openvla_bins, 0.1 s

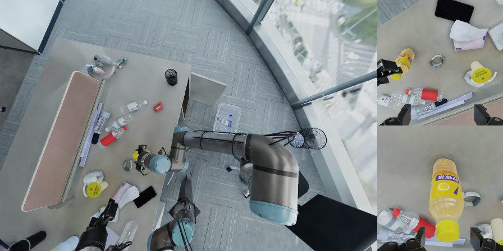R -307 182 767, -64 7 77, -7 99 -15, 66. L -343 337 520, -35 -19 92, -68 73 -11, 87. Camera 994, 0 -15 -99

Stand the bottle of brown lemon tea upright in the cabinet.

128 128 129 128 128 128 191 128 128 128 128 128 128 255
